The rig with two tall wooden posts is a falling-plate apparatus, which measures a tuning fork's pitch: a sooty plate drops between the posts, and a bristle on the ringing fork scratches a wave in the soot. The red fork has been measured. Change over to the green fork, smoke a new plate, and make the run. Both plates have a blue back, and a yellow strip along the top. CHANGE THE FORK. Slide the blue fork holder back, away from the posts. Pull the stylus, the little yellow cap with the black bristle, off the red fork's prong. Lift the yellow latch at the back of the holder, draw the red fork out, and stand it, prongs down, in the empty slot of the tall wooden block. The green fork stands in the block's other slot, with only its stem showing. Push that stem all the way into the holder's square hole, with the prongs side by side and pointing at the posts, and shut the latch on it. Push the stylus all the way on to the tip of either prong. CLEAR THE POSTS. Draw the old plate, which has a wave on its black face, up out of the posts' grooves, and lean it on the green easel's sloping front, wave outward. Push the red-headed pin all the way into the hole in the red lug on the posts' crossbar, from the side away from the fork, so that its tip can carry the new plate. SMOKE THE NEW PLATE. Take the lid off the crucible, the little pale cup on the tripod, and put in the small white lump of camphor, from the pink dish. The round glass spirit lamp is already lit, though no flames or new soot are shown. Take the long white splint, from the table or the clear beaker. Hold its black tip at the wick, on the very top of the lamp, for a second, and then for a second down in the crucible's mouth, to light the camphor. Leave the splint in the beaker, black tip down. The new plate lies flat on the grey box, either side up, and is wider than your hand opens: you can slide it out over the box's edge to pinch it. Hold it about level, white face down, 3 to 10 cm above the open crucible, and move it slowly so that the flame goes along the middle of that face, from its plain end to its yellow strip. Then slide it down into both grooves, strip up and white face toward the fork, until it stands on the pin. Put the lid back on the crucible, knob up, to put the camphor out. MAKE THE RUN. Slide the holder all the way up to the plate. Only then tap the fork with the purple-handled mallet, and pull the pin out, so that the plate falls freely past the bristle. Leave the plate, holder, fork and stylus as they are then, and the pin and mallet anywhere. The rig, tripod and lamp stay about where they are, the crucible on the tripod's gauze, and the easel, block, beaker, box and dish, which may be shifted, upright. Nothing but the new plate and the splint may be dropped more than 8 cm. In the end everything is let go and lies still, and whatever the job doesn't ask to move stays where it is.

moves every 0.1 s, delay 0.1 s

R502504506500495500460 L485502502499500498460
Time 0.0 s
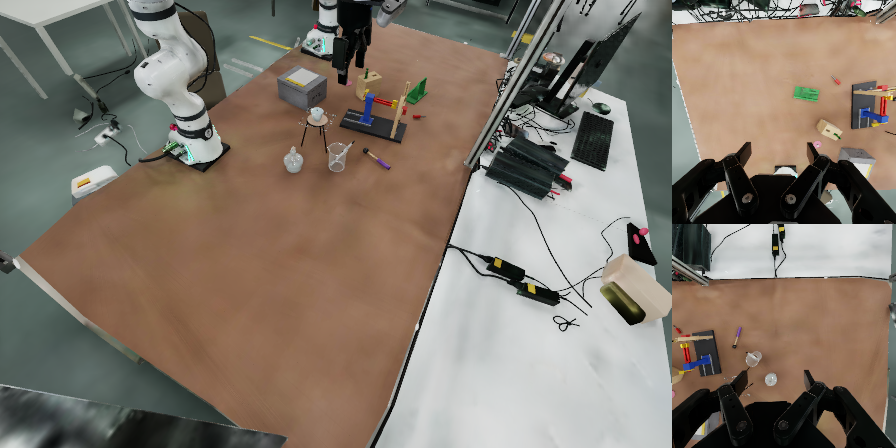C554 R522594435506600496453500412088e409546483 L631598661491599504452499412088e534547714

R505508513499490500460 L471504504499499497460
R507511519499485500460 L456505505498499495460
R507509518499487500460 L456502506498499495474
R507509518498487499473 L450502506497498494490
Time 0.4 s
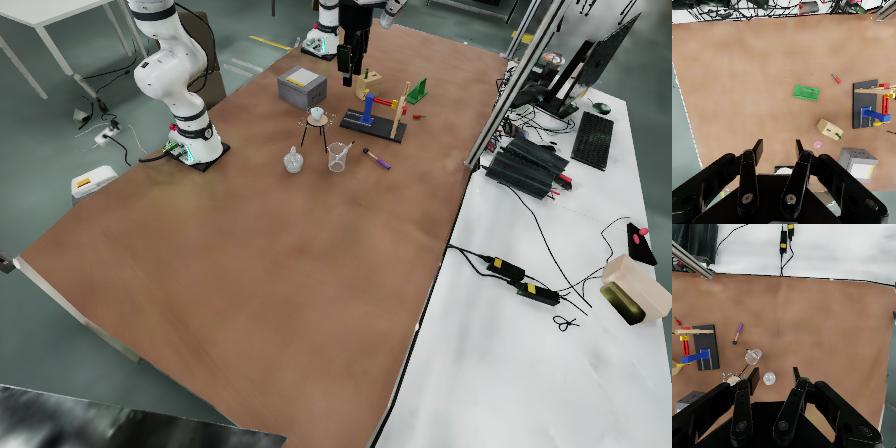C554 R524597440505600497464499407043e409546483 L624600662493600504451500413046e526545717

R507509518498486499482 L447503506497498493500
R507510520498483499493 L443506506496498493500
R504507516498487499500 L452506505497498494500
R504507517498486499500 L452510501496498494500
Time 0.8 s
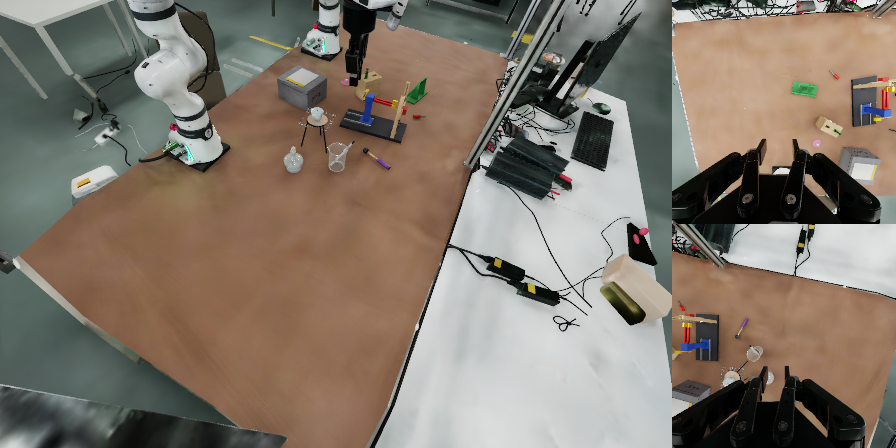C554 R526601445506600498477499403030e410546484 L612601663499600502452501412045e511543722

R504507517497485499500 L453513497496497493500
R505508520497483499500 L450517493495497492500
R503506516497487499500 L459513495496498493500
R502506516497487499500 L459514492496498493500
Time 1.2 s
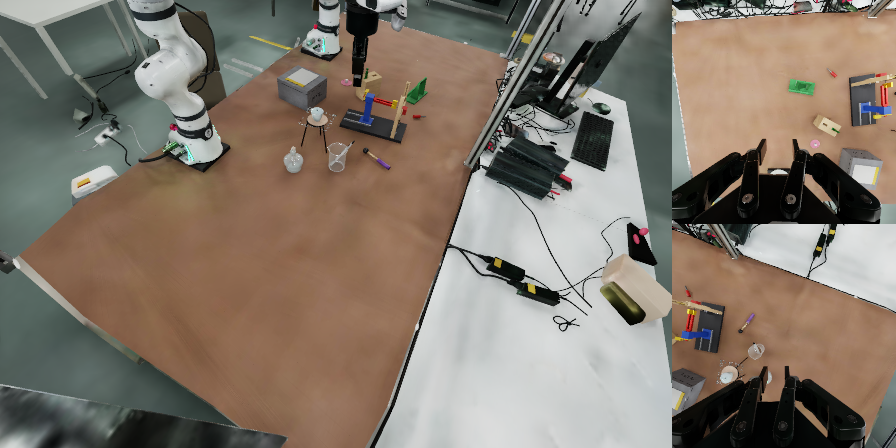C554 R528604451506600498491499400030e410546485 L601605661505600500453502412045e498543727

R502506515497486499500 L459516490495498492500
R503508517497484498500 L457519485494497491500
R501506514497487498500 L463516488495498493500
R501506516497486499500 L462517488495498492500
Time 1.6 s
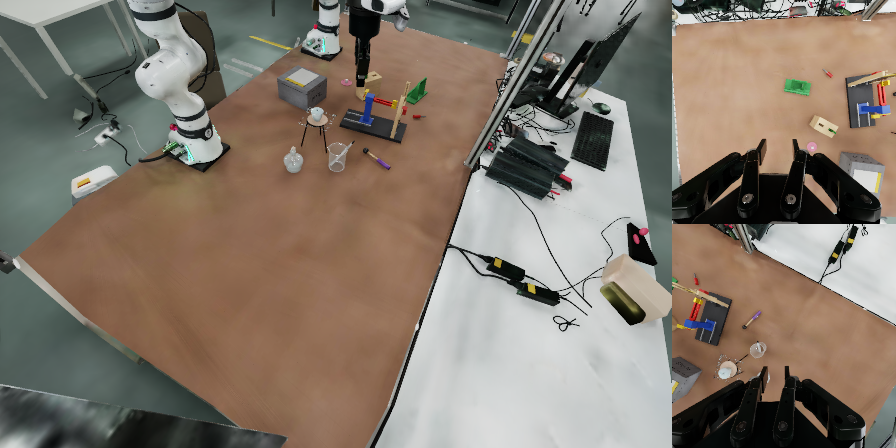C554 R530607455506600498504498400030e410546486 L592610657510599498454503411045e489545730

R501506517496485499500 L462518486495498492500
R502507519496483499500 L459520483494497491500
R501505515496487498500 L465516487495498492500
R501505515496486499500 L466517486495498492500
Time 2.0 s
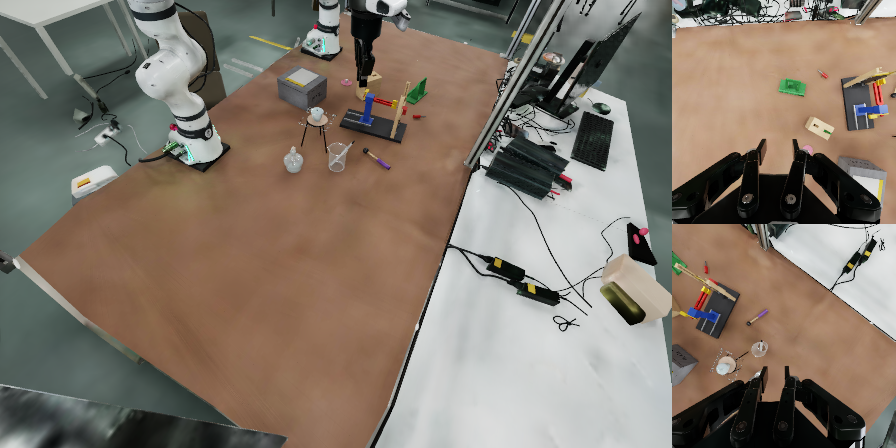C554 R532610460507600498518497402030e410546487 L583616652517598495455504411045e481548734

R502506516496485499500 L467519484494498491500
R502507518496483499500 L465522480494497491500
R502505514497487498500 L470518484495498493500
R502506515497487498500 L470518484495498493500
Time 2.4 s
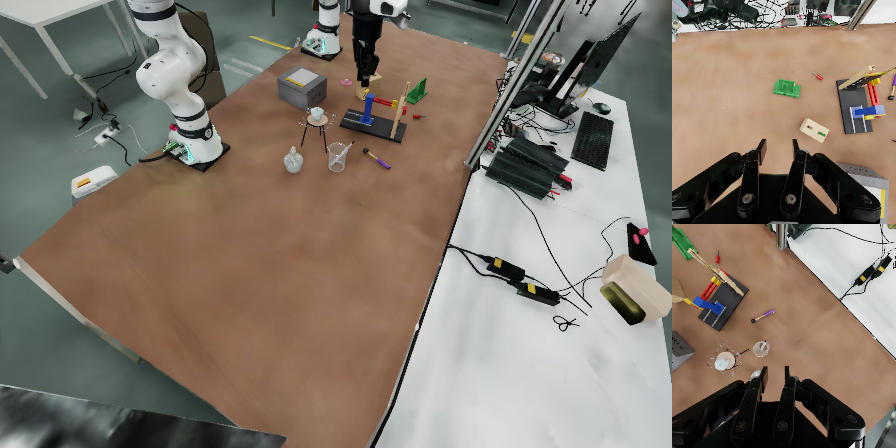C554 R534613466507600498532496405030e411546488 L574623646525597493456505410045e474550736

R503507515497485499500 L471518482494498492500
R504508517496483499500 L469521479494498491500
R503506514497487499500 L473517484495498492500
R505507515497486499500 L473518483495498492500
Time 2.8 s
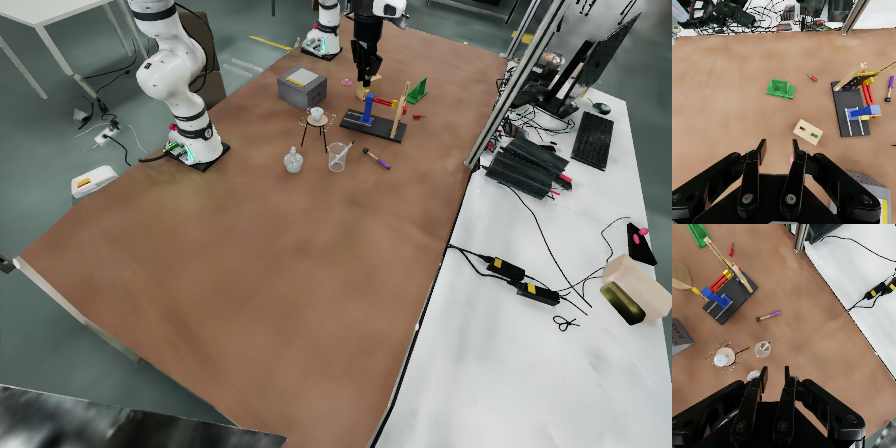C554 R535615471507600498545495411030e411546488 L567630639531594490457505410045e471552737

R506508515497485499500 L474518481494498492500
R508509517496483499500 L473521478493498491500
R507508514497487499500 L477517483494498493500
R508509515497486499500 L478518482495498493500
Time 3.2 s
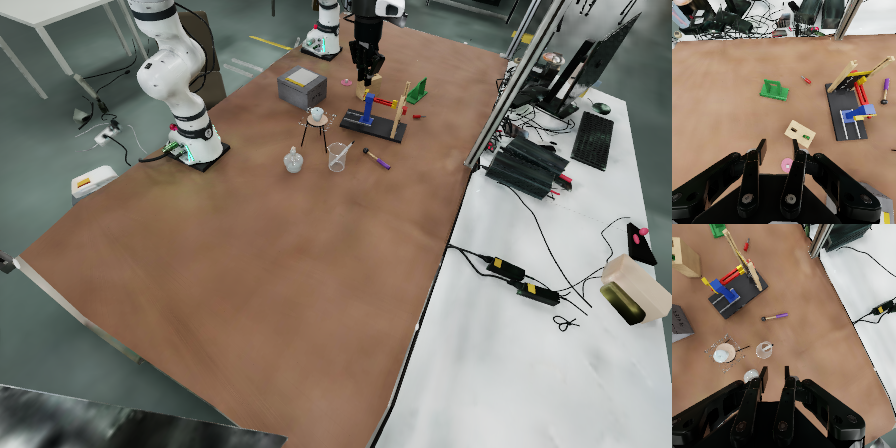C554 R536618476507600498557494418030e411546489 L560637632538591487458505409045e468554737

R509510515497485499500 L479519480495498493500
R510511517496483499500 L478522474494498492500
R509509513497487499500 L484518479495498494500
R509510515497487499500 L486521478496498494500
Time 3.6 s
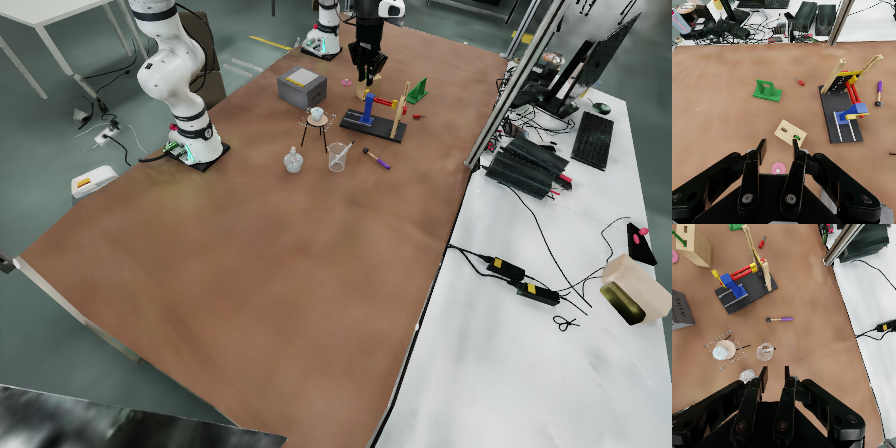C554 R537621481508600497568493427030e412546490 L553643625545588484459504409045e465555735

R509510515497485499500 L488523475496497494500
R510511517497483499500 L486527469495497494500
R509509514497486499500 L489523474496498495500
R509509515497486499500 L490523472497499495500
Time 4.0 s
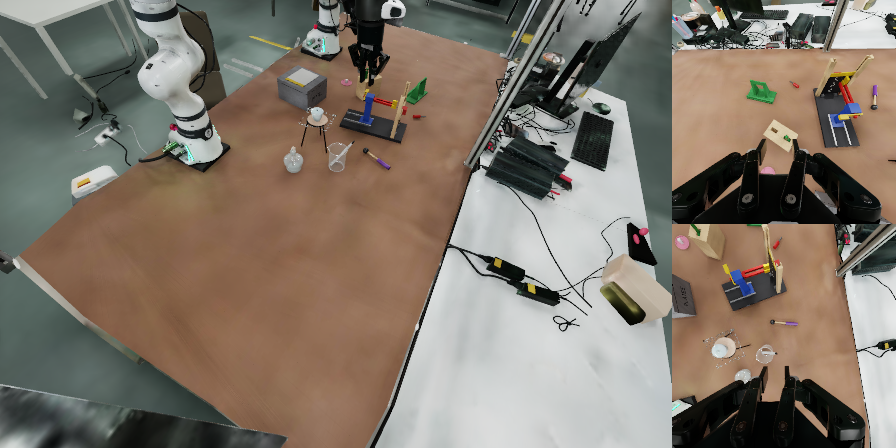C554 R539624487508600497579492439030e414547490 L548651618552583481461504408045e461557728

R510510516497485499500 L491523468497499495500
R511511518497484499500 L489525462496499494500
R509509514497487499500 L491520467497499496500
R510509515497486499500 L492520466497499496500
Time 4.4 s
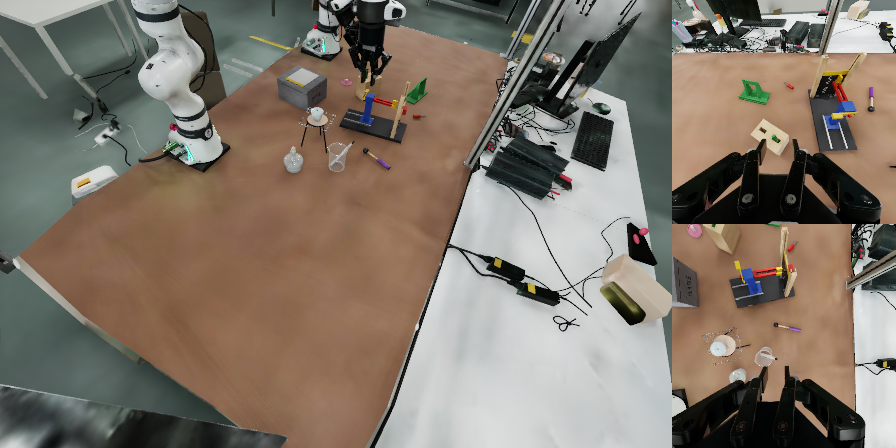C554 R541627492508600497586492451030e416548491 L544659609558579480462503407045e459560719

R510510515497485498500 L493520464497499495500
R511511518497483498500 L493523460496499494500
R509509514497487499500 L495518467497499495500
R509509515497486499500 L498517467497499493500
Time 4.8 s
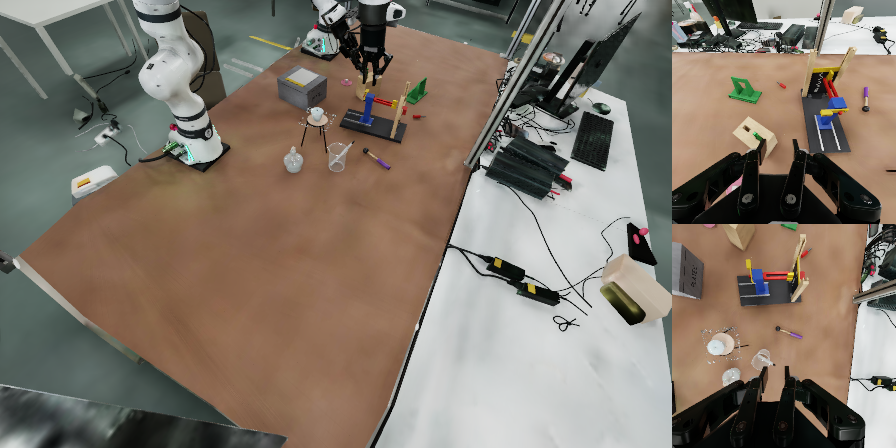C554 R543630497509600497593491463030e417548491 L540668600559577478463502407045e457563708

R510509516497485499500 L501516466496499491500
R512510519497483499500 L501518461496498489500
R510508515498487499500 L505513469497498489500
R511509516498486499500 L510514466497498488500
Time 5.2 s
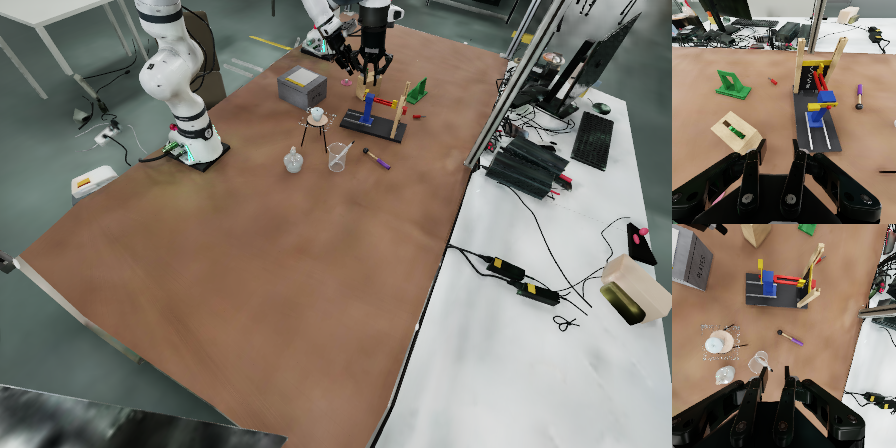C554 R544633501509600497597491476030e419549492 L537674592561576476463500407045e456568700

R513509516497485499500 L513515463496499488500
R514509519497483499500 L514519458496499488500
R513507516497487499500 L514515465496499489500
R514507517498486499500 L516516463496499490500
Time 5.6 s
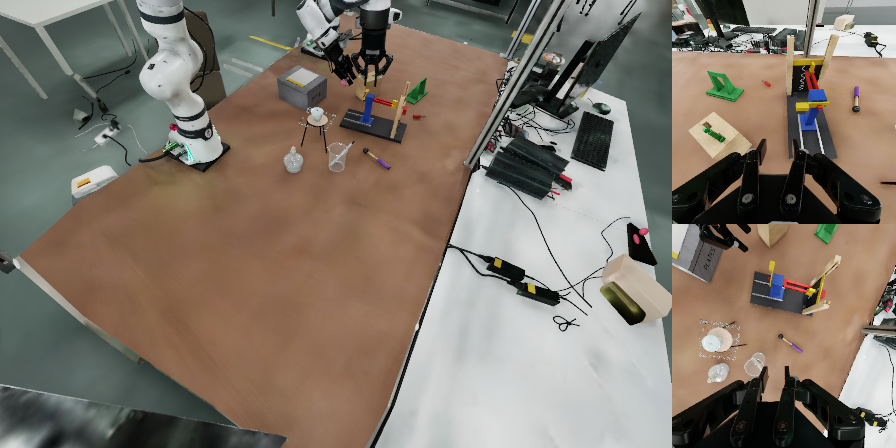C554 R545637506509600496599491490030e421550492 L538680583565572475464501407045e452576691

R515507517498485499500 L517518461496499490500
R516508519498483499500 L517521457496499490500
R514506516498487498500 L516517463496499492500
R515507517498486498500 L517519461496499492500
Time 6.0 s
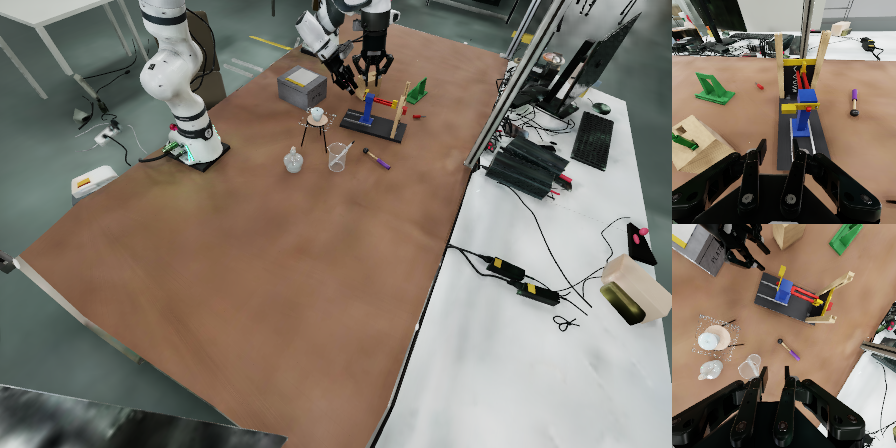C554 R548640512509599497599491505030e424552493 L541687573569567474464501407045e452587681

R515507518498485499500 L516521459496499492500
R515508520497483499500 L516523455495499491500
R514506517498487499500 L514519462496499492500
R516509522498483499500 L512513474497499493500
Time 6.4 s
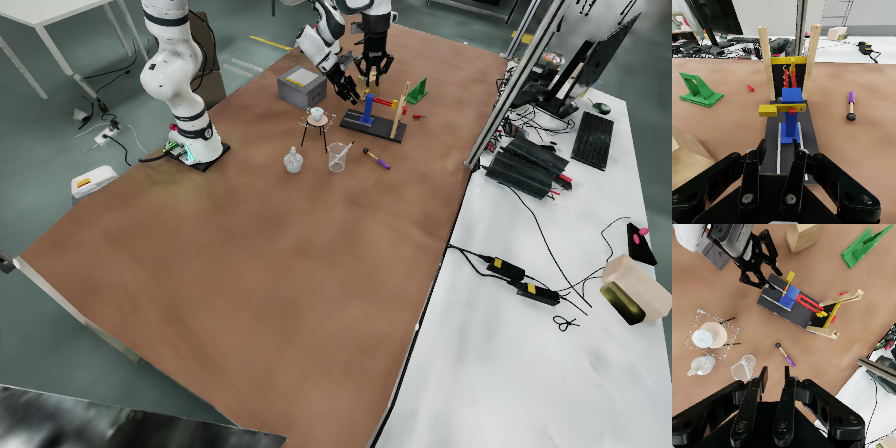C554 R549643517510599496598491520030e427553494 L544693563572564473464500407045e452596674

R518512526497479499500 L509506485498499495500
R520515531497475499500 L506501492498498496500
R522517535497473499500 L504498495498498497500
R523518536497473499500 L504497496498498498500
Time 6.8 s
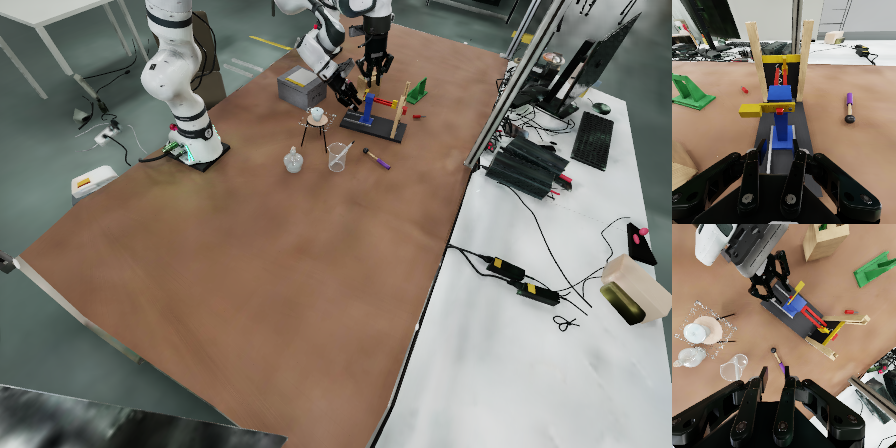C554 R552648525510599496590493543030e432556495 L545695561573562472464500407045e452600671

R523518536497473499500 L504497497498498498500
R523518536497472499500 L505497497499499497500
R523518536497472499500 L504497497499499497500
R523517536497472499500 L503498498
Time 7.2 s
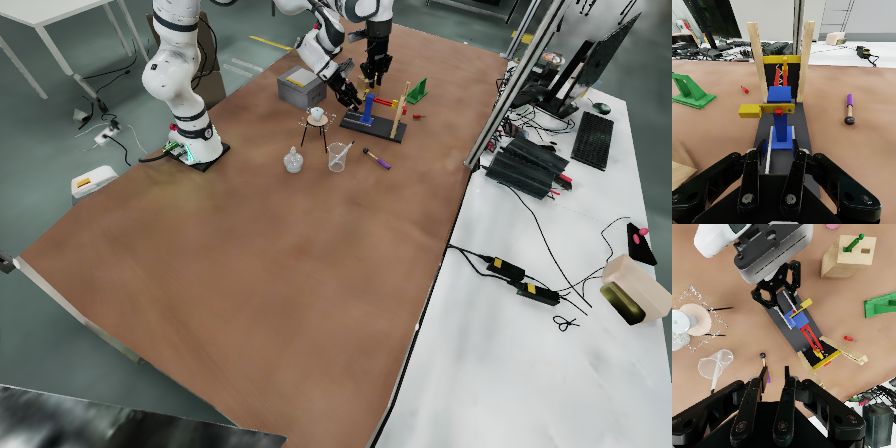C554 R556654536511599496574495567030e438561497 L546694560574561473466500406045e452602671

R523517536497473499500 L501499499
R519511526498481499500
R518510524498482499500 L499498502
R517508522498483499500 L499498502
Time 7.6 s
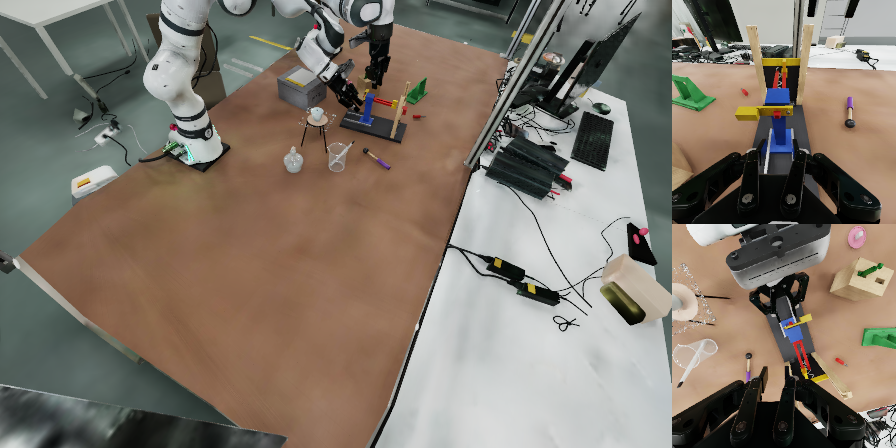C554 R559659543511599496560497580030e443565498 L546695560575560472466500406045e452604671

R516507521498483499500 L498498502
R514505517498488499500 L499499503
R512504515498489499500 L499500503
R511503513498490500500 L500501503
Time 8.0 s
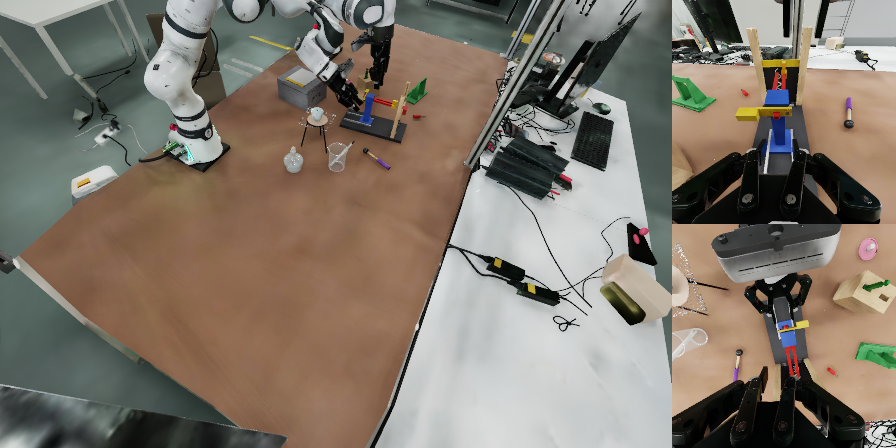C554 R561662548512599495548498588030e446569500 L546694560575560472466500406045e451604671

R510502513499490500500 L500501503
R510502512499491500500 L500501503
R509502511499492500500 L500501503
R508502510498493500500 L500501503
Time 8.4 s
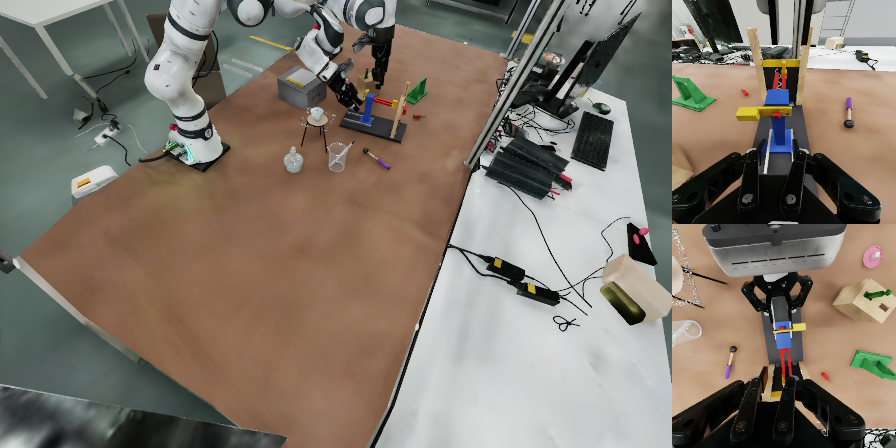C554 R563663551513599496540498592030e448571501 L546694560575560473466500406045e451604671

R508502510498493500500 L500500502
R507501509498494500500
R506499507499496500500
R505498504499497500500
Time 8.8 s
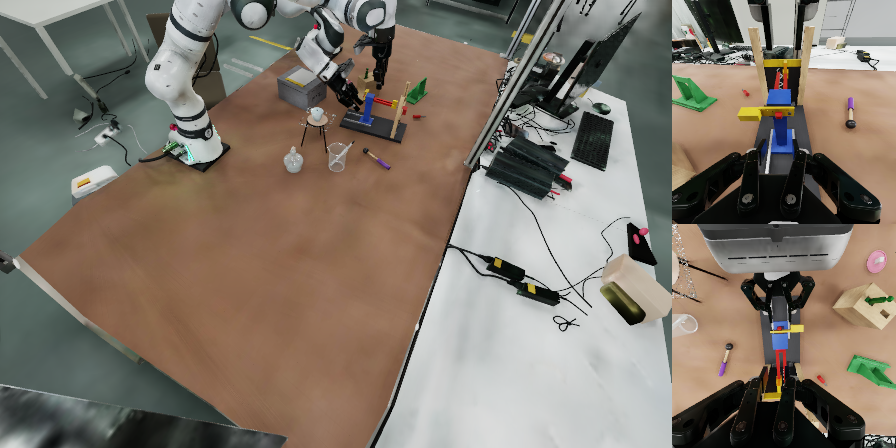C554 R564665553513599496536499593030e449573502 L546694560576560473466500406045e451604671

R504497502
R504497501
R503497501
R503497502
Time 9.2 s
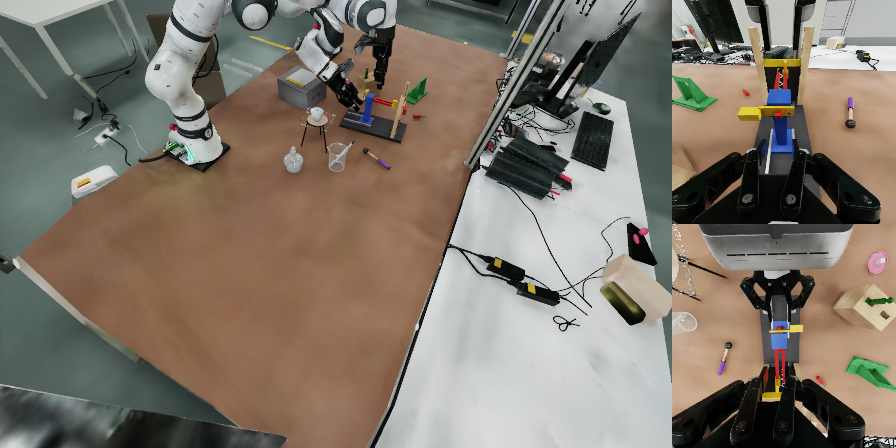C554 R564664553513599495535500594030e450573502 L546694560576560473466500406045e451604672

R502499502
hold
hold
hold
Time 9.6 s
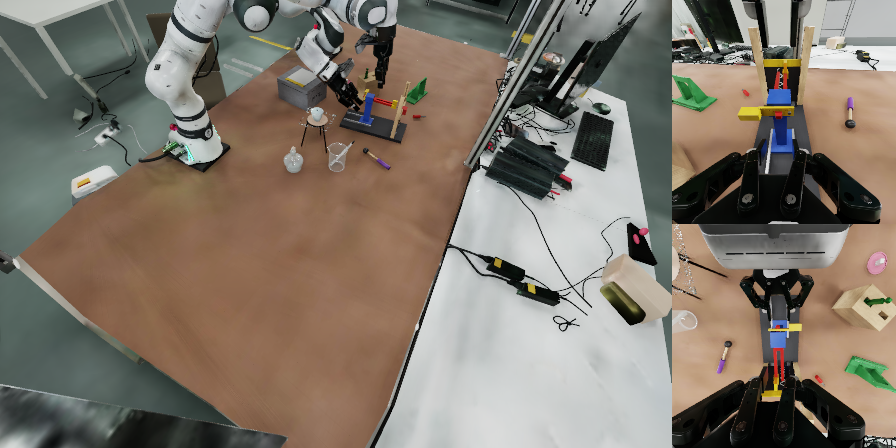C554 R565664554513599495534500594030e450574502 L546694560575560473466500406045e451603672

hold
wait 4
L506508497
L512515494
L517519492
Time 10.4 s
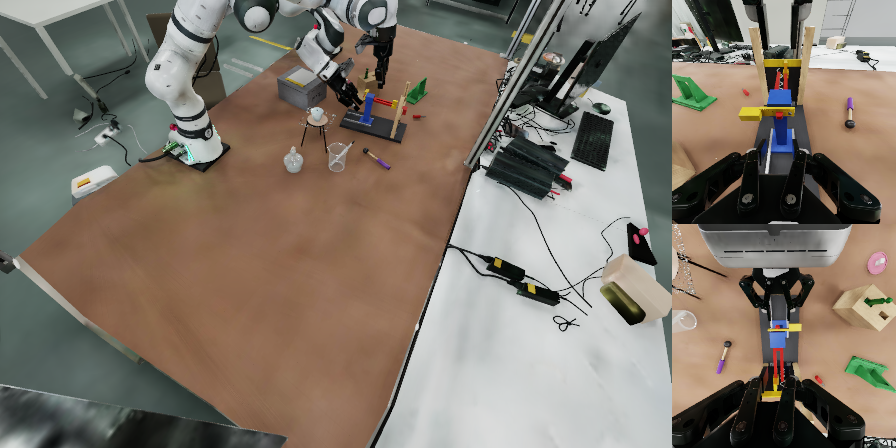C554 R565664554513599495534500594030e450574502 L546694561575560473466500406045e452603671

L521521490
L522519487
L521517484
L517514483
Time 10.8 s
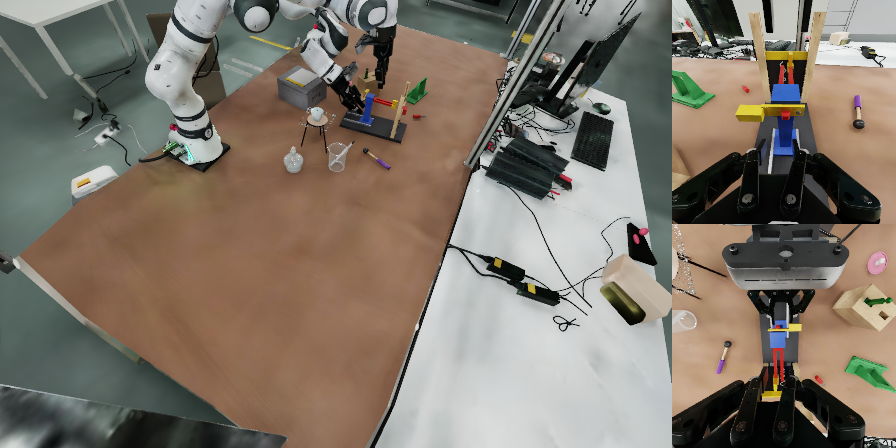C554 R565664554513599495534500594030e450574502 L552699561574562473467499406045e455604668

L513512484500501497500
L509510485500501496500
L507509487500501496500
L506508487500501496460
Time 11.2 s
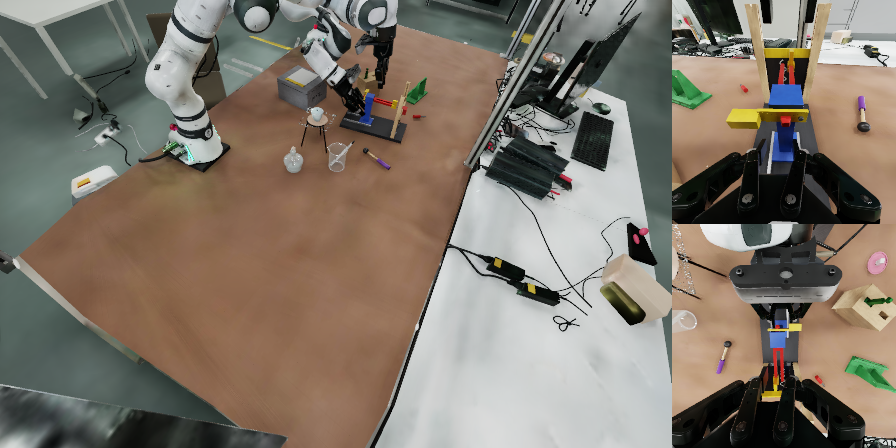C554 R565664554513599495534500594030e450574502 L553700560574562473467499406045e456605666

L506507488500501496460
L506507489500501497460
L509507493500500497471
L510508496501499497477
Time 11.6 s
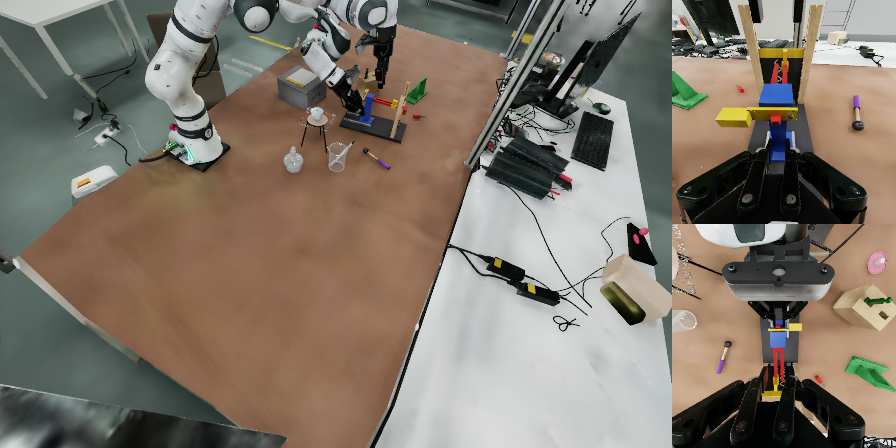C554 R565664554513599495534500594030e450574502 L552700558574562472466498406022e456605666

L510508496501499497477
L510508496501499497477
L510508496501500497490
L510508496500500497490
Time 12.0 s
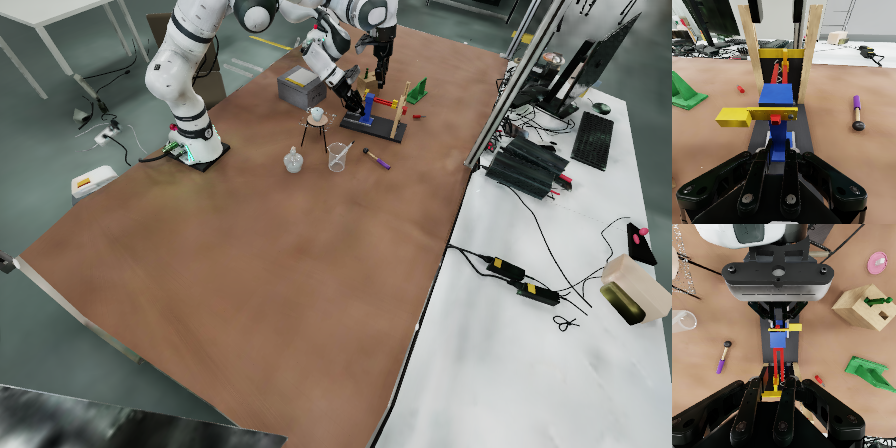C554 R565664554513599495534500594030e450574502 L552700558574562472466498406022e455606667

L510508496
L510508496
L505508498
L500508499
L491508503
L482508506
L474508509
L469508511
L468508511
L471508510
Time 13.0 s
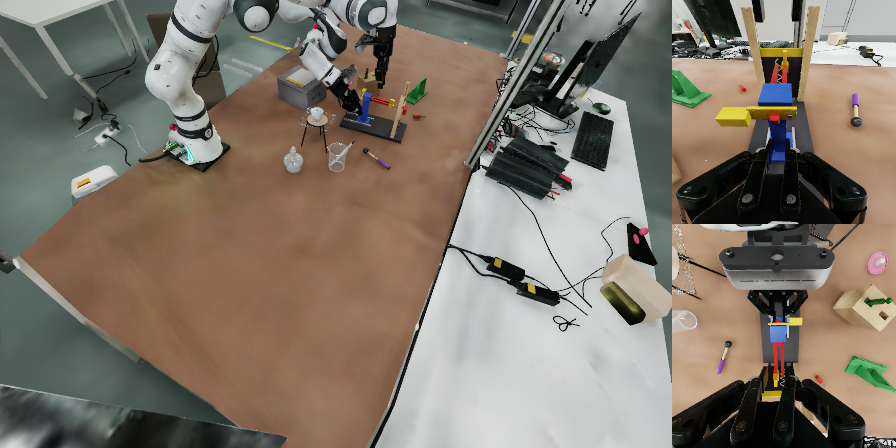C554 R564664554513599495534500594030e450574502 L547700560575561473466500406022e453607669

L476508508
L480508506
L482508506
L484508505
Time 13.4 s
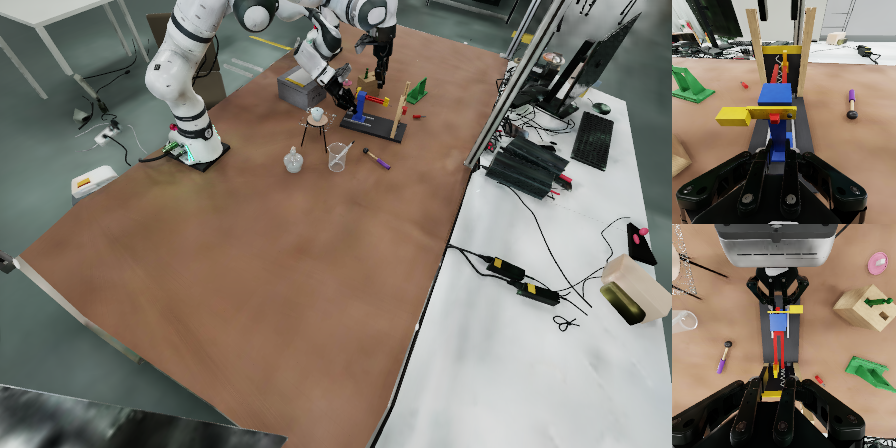C554 R564664554513599495534500594030e450574502 L543700561575561473466500406022e450606672

L483508505
L483508505
L484508505
L486508504
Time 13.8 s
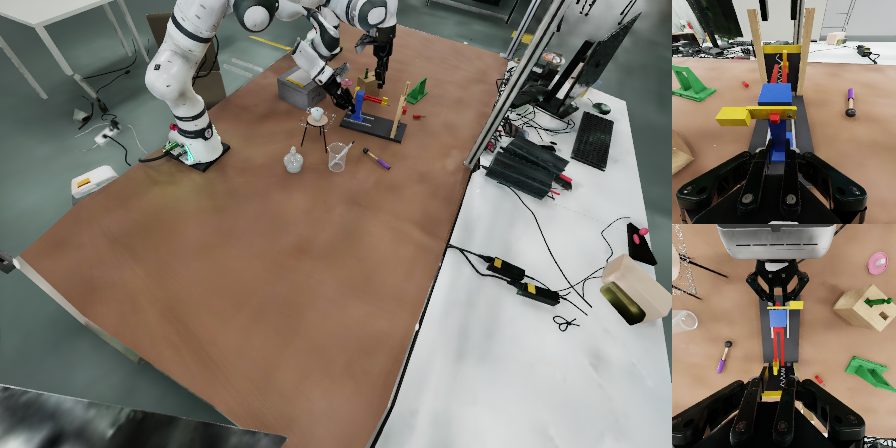C554 R564664554513599495534500594030e450574502 L541700562575561473466500406022e449606673

L488508503
L490508503
L490508503
L490508503
L490508503
L490508503
L490508503
L490508503
L490508503
L490508503
L490508503
L491505503
L492502503
L491501504
L489501504
L487501505
L486501505
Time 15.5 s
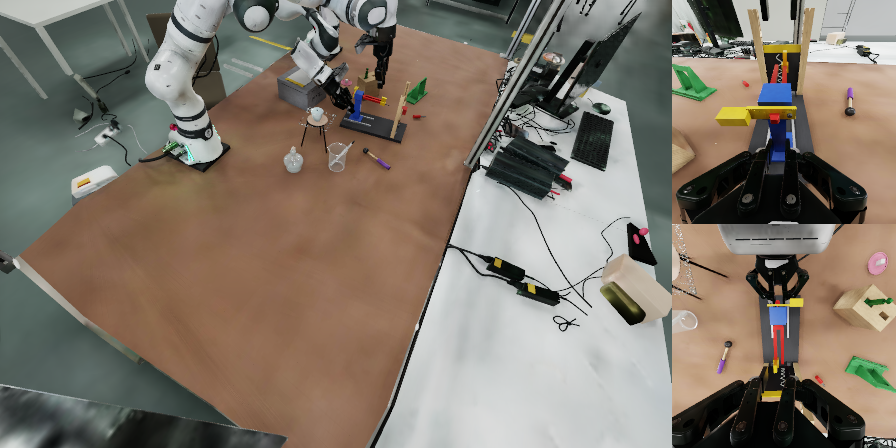C554 R564664554513599495534500594030e450574502 L540700562575561473466500406022e448606674

L485501506
L485501506
L487501505
L489501504
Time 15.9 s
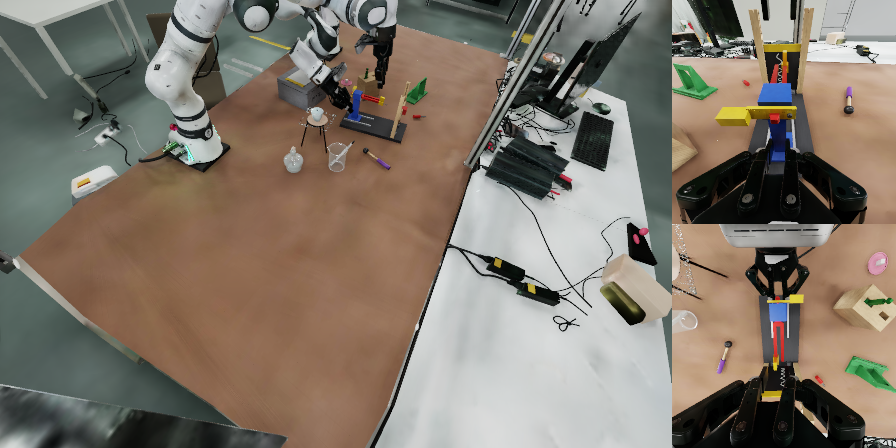C554 R564664554513599495534500594030e450574502 L538700563575560473466500406022e447606675

L491501504
L491501503
L492501503
L494501502
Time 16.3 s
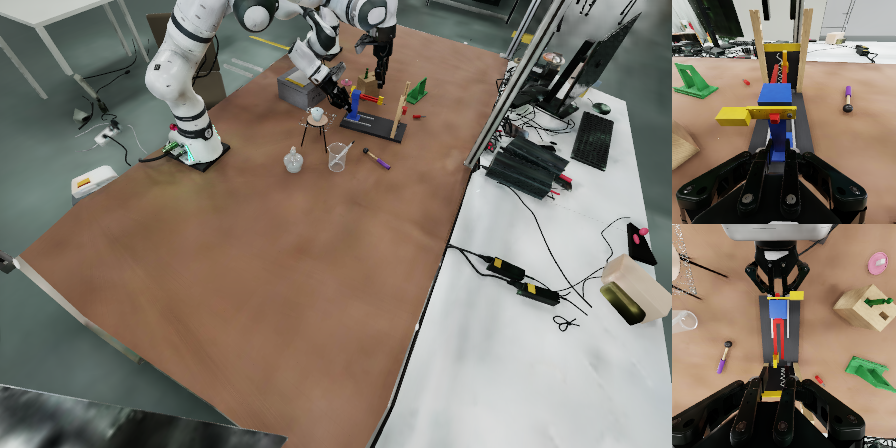C554 R564664554513599495534500594030e450574502 L536700564575560473466500406022e446606676

L498501501
hold
hold
hold
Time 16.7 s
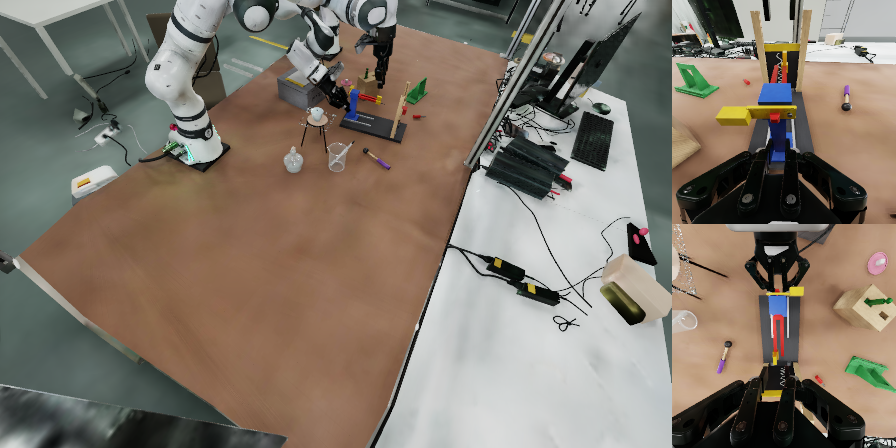C554 R564664554513599495534500594030e450574502 L536700564575560472466500406022e446607677

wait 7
R500511497
R500520496
R500526494
R501525495
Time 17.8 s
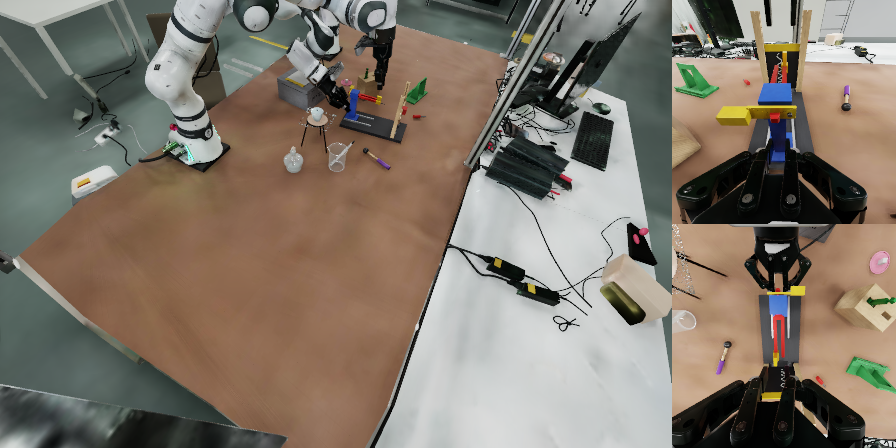C554 R564668552513599495534500594030e451574502 L536700564575560472466500406022e445607677

R503522497499500500500
R504519499
R505516500
R506515501
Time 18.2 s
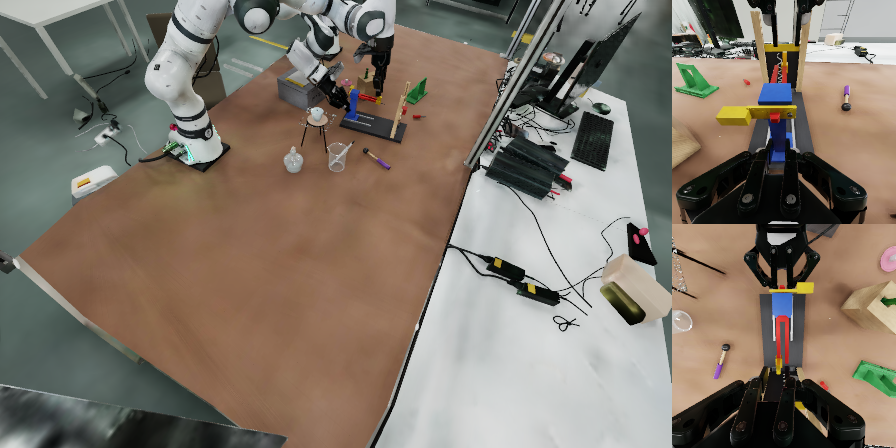C554 R564673551513599495534500594030e451575501 L536700564575560472466500406022e445607677

R506514501
R506513501
R506512501
R506512501
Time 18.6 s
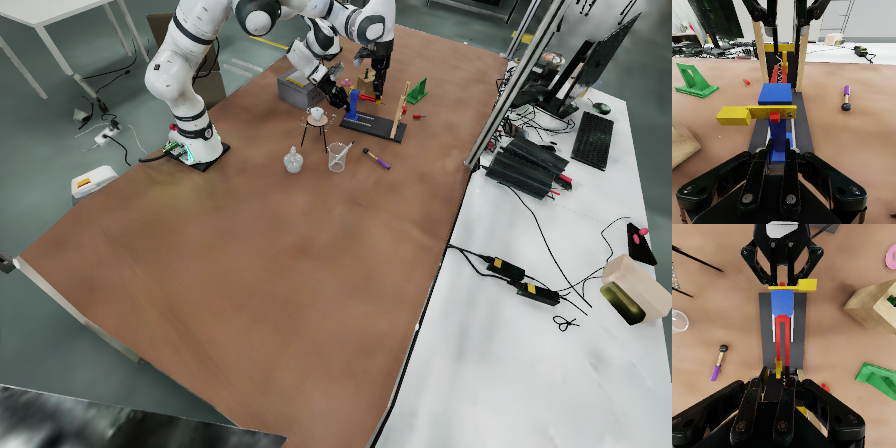C554 R564676551512599495533500594030e452576501 L536700564575560472466500406022e445607677

R505510501
R505508501
R505506502
R504504502
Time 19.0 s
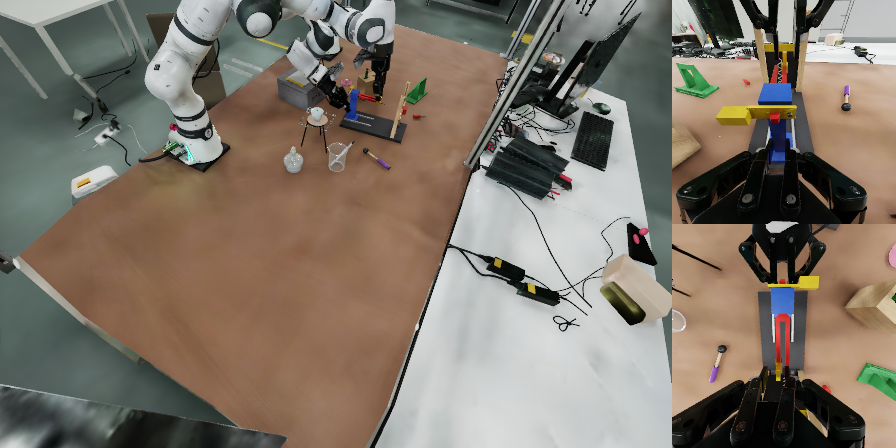C554 R564677551512599495533500594030e453577501 L536700564575560472466500406022e445607677

R504504502
R504504502
R504504502
R503503503
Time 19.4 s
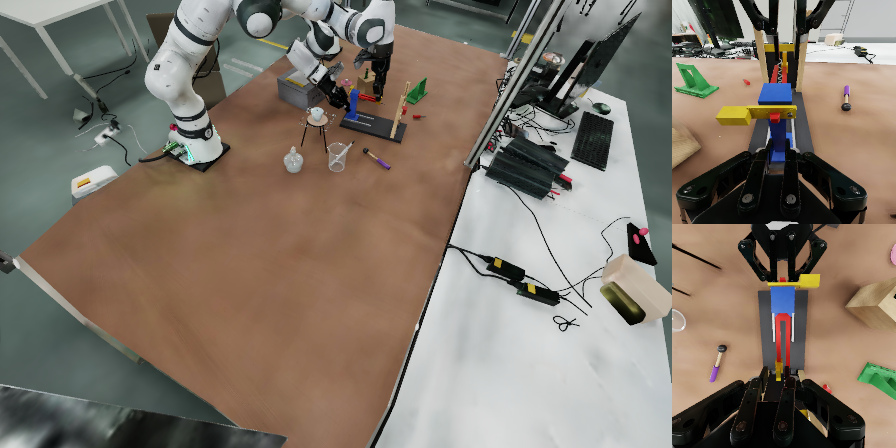C554 R564678551513599495534501594030e453577501 L536700564575560472466500406022e445607677

R503501502
R504500501
R504499500
R503499500
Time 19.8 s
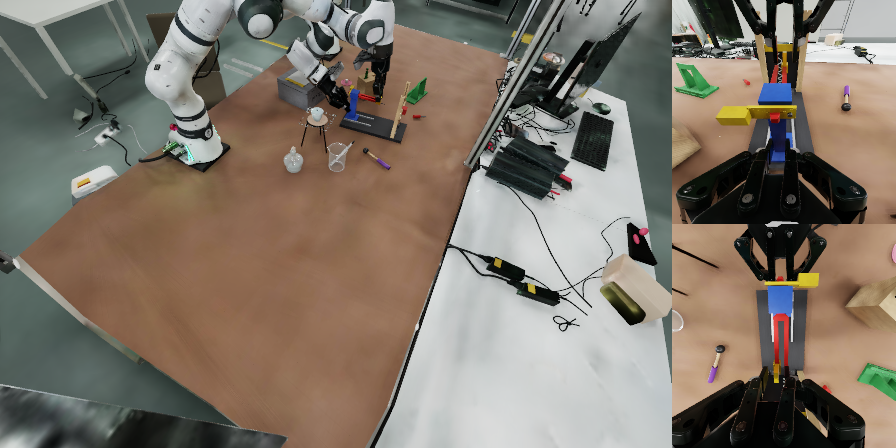C554 R565678552514599495534500594030e453578502 L536700564575560472466500406022e445607677

hold
hold
hold
R498500499
